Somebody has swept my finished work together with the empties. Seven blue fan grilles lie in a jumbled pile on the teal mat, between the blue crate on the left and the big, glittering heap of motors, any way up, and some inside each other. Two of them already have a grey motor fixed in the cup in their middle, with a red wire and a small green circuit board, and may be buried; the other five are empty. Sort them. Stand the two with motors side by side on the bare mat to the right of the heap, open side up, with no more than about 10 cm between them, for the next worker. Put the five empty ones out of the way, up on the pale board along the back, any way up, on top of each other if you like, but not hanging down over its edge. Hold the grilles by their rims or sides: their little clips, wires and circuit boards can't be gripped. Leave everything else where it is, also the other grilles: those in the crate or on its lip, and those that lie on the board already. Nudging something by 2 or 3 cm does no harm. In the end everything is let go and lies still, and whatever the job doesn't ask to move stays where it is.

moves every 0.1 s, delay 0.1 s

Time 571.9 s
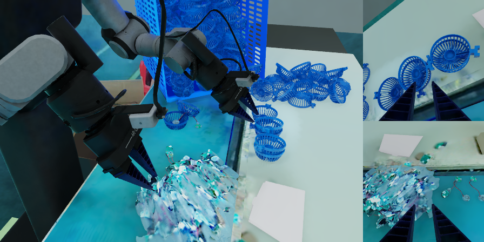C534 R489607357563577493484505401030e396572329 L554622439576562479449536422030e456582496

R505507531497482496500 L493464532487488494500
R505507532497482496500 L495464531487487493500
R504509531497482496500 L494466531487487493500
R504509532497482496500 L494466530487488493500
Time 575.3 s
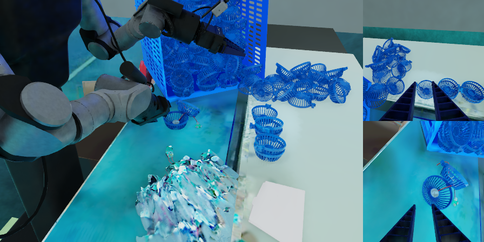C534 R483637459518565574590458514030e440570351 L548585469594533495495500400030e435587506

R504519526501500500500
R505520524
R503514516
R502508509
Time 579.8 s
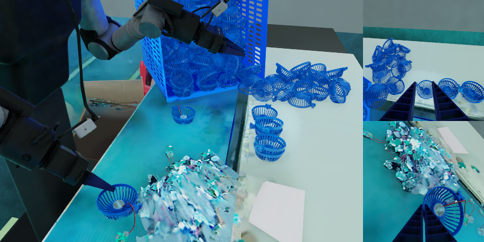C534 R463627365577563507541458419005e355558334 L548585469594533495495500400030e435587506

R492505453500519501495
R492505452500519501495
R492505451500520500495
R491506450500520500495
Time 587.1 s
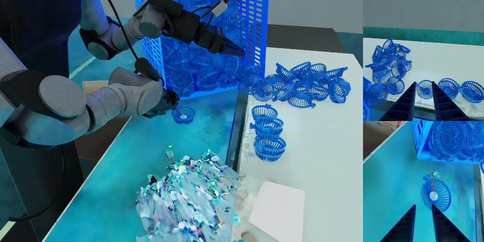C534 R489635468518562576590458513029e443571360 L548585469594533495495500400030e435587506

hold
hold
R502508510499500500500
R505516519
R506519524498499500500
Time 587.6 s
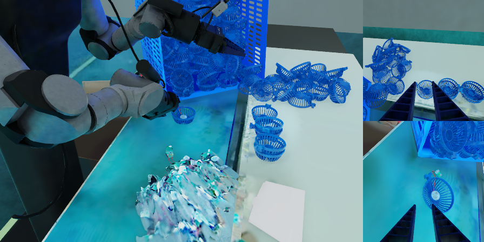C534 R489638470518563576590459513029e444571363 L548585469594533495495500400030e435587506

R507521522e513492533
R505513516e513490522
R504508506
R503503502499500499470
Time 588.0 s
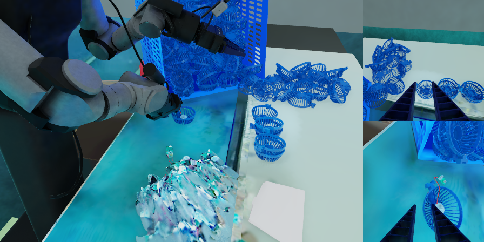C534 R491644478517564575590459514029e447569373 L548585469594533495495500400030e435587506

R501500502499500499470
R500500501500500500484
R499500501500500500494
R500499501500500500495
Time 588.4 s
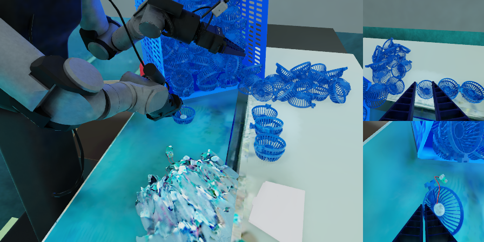C534 R491645478518565574590459514005e447569374 L548585469594533495495500400030e435587506

R500499501500500500495
R499488498
R498476495
R496472488e505490475
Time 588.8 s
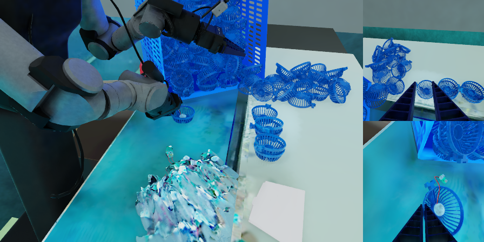C534 R491642477518565574590460514005e447569372 L548585469594533495495500400030e435587506

R493475483e503491471
R495487488
R498495498
hold
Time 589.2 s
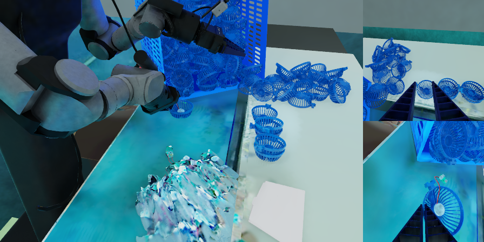C534 R489635472518565574590459514005e448566363 L548585469594533495495500400030e435587506

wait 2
R492481487500501500495
R484463474500503500495
R482465464502509498495
R482476459504513497495
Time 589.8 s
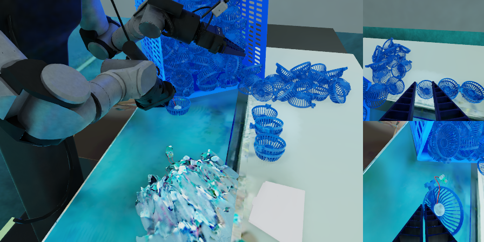C534 R486625463524564573590457508005e442567352 L548585469594533495495500400030e435587506

R482490454504516498495
R487495455504518497495
R487499455505519498495
R487499454505519498495
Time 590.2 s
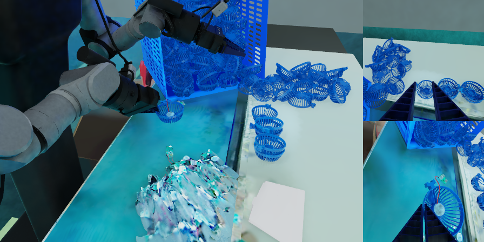C534 R481622446543560568587454486005e424573339 L548585469594533495495500400030e435587506

R487499454504519498495
R487499454504519498495
R488500454503519498495
R488502453503519499495
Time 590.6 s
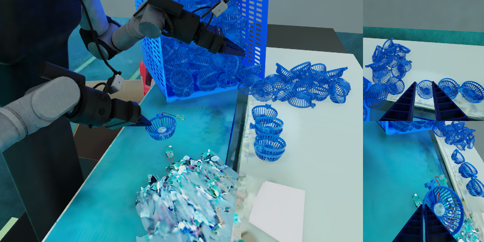C534 R478622426563554556578451460005e397576333 L548585469594533495495500400030e435587506

R487502452503520500495
R487503450503520500495e438489511
R488503451503519500495e443487515
R488505449502520501495
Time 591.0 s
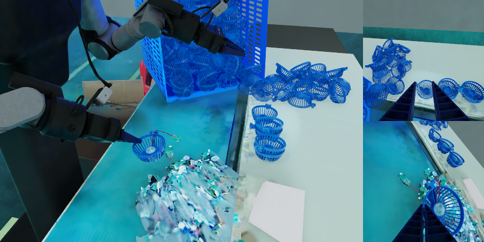C534 R473622406577551538562453438005e373572335 L548585469594533495495500400030e435587506

R489504450502520501495
R488505451502520502495
R489505451501520503495
R489505451501519503495
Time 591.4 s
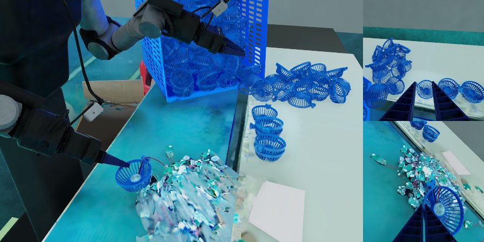C534 R469624385584552516543456421005e356567342 L548585469594533495495500400030e435587506

R489505451501519503495
R489506451501520504495
R489506452501520504495
R489506453501519504495
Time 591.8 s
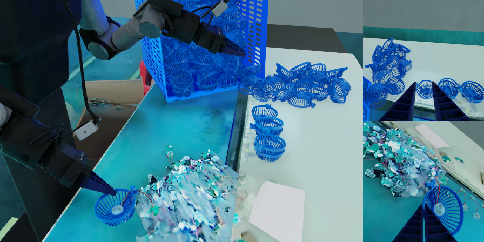C534 R465627364582556493521459411005e349565348 L548585469594533495495500400030e435587506

R489506452501519504495
R490506452501519504495
R489509452501519504495
R490512451501519504495e506512510
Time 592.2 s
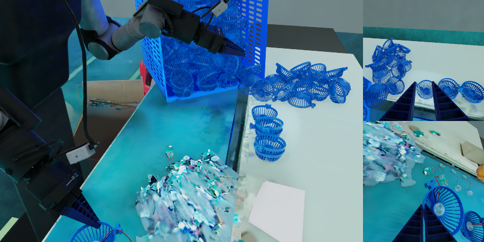C534 R460630345574562472498461408005e349566351 L548585469594533495495500400030e435587506

R494523468500512503495e507514513
R498531484500506501495
R499522495
R500507499
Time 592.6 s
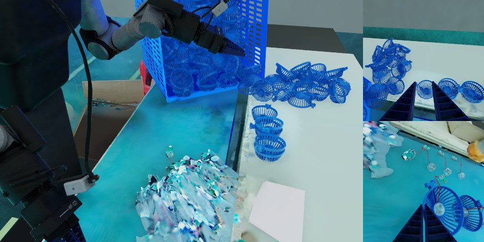C534 R458639333567564462486461409005e351570356 L548585469594533495495500400030e435587506

hold
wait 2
R503501499500507500495
R504502497500515500495
R505503499501518500495
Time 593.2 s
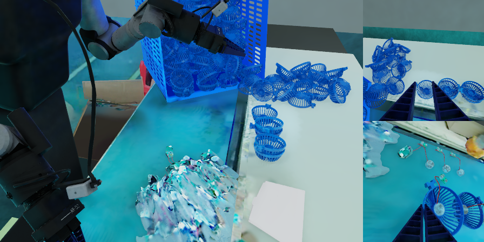C534 R458640332563564457479461410005e353573359 L548585469594533495495500400030e435587506

R505503499501518501495
R506505499501515501495
R506507499501512500495e524514503
R504509498500512500495e523511495
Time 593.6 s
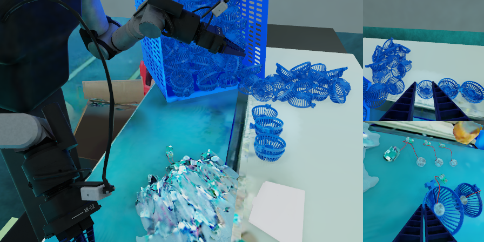C534 R460641331551565444458462418005e363582371 L548585469594533495495500400030e435587506

R506508497499511501495
R504506500500506501525
R502502500500501500525e504501497
R499501499500500500518e499499494
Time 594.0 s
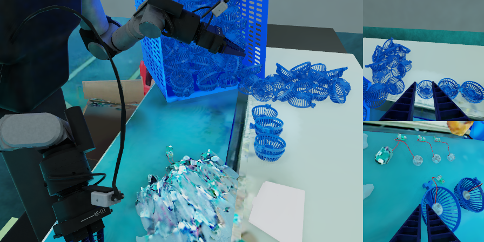C534 R462644331544565438449462423019e370586371 L548585469594533495495500400030e435587506

hold
hold
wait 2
R492482509
R486464519
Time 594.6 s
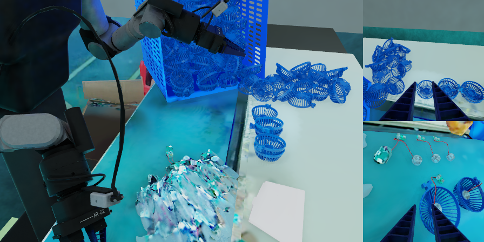C534 R461643331543565438449461423029e369586369 L548585469594533495495500400030e435587506

R488452519e491495494
R492449515e500499488
R500467507
R502488503
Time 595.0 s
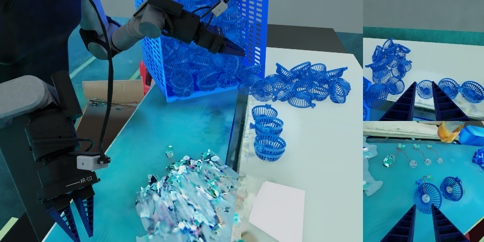C534 R457626337543566438449461423029e367584368 L548585469594533495495500400030e435587506

hold
hold
hold
hold
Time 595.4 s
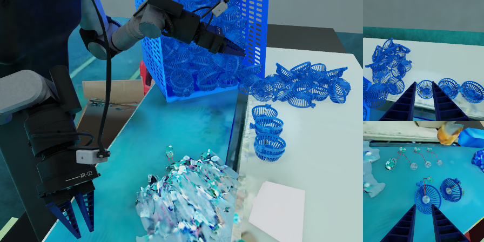C534 R457624338544566438449462423029e367584368 L548585469594533495495500400030e435587506

hold
hold
hold
hold
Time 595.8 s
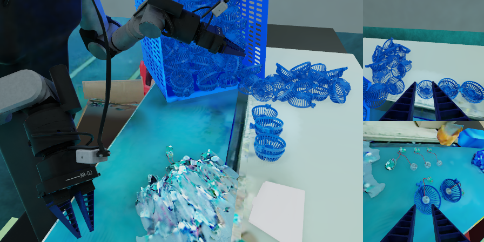C534 R457624338544565438449462423029e367584368 L548585469594533495495500400030e435587506

hold
hold
hold
hold
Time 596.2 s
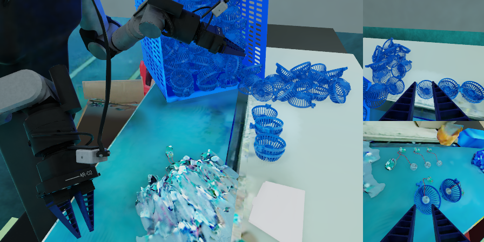C534 R457624338544565438449462423029e367584368 L548585469594533495495500400030e435587506

done
